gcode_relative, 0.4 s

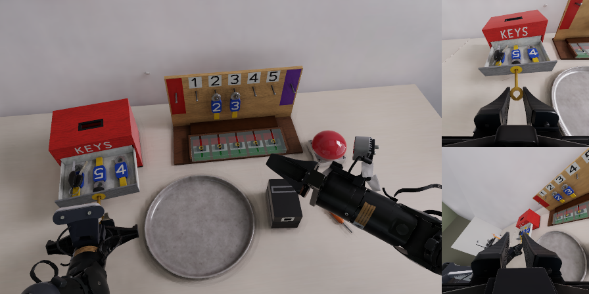R 285 -102 287, 67 74 -5, 35 -39 -85, 25. L 318 253 83, 81 16 -57, 13 -99 -9, 25. Camera 14 24 698, 61 -7 -79, -12 -99 0

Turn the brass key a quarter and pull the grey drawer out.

T1 G91 G1 X0.0 Y0.0 Z0.0 A0.0 B0.0 C0.0 S25.2
T2 G91 G1 X0.9 Y-0.9 Z0.3 A-0.5 B0.2 C-0.1 S0.0
